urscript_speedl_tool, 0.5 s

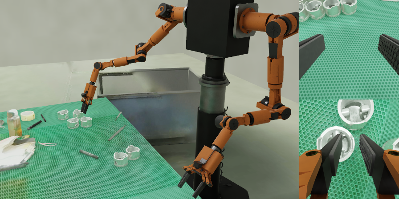R -453 813 2002, -31 92 -26, -64 0 77, 26. L 140 739 999, -59 67 -45, -60 1 80, 72. Base. Camera 913, 0 34 94, 100 0 0

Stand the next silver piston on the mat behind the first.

speedl(in_tool([-0.008, 0.015, 0.021, -0.01, 0.01, 0.01]), a=5) # right
rq_move(159) # right
speedl(in_tool([0.000, 0.000, 0.000, 0.00, 0.00, 0.00]), a=5) # left
rq_move(2) # left
set_base([0.000, 0.000, 0.000])
